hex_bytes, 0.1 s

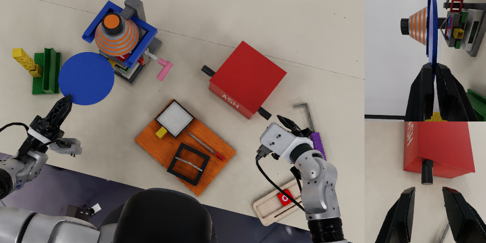R 209 830 193, -31 62 72, 55 -50 67, 31. L -248 791 239, 53 -1 85, 2 100 0, 4. Camera 911, 0 97 23, 100 0 0

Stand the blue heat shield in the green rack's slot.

8008008008008008009B07AF7F87D683E776742FFF
